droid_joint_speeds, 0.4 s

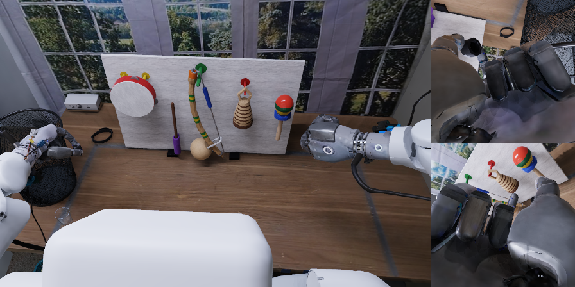R joints -79 -63 51 -135 -116 54 -44, 466 -298 381, 94 -9 -32, -8 -100 5, 36, tips -47 -145 227, -43 -189 227, -17 -149 123, 4 -150 118, 19 -160 112. L joints 77 41 -27 -141 27 40 -40, 505 351 278, 32 -38 -87, 75 66 -1, 20, tips -66 145 222, -67 176 223, -34 144 125, -13 145 122, 3 152 114. Camera -144 -37 954, 71 0 -71, 0 -100 0

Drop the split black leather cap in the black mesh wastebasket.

[0.00, 0.00, 0.00, 0.00, 0.00, 0.00, 0.00, 0.60, 0.000, 0.000, 0.000, 0.000, 0.000, 0.000, 0.000, 0.000, 0.000, 0.000, 0.000, 0.000, 0.000, 0.000, 0.000, -0.34, 0.24, -0.05, 0.53, -0.01, 0.14, -0.04, 1.00, 0.000, 0.000, 0.000, 0.000, 0.000, 0.000, 0.000, 0.000, 0.000, 0.000, 0.000, 0.000, 0.000, 0.000, 0.000]
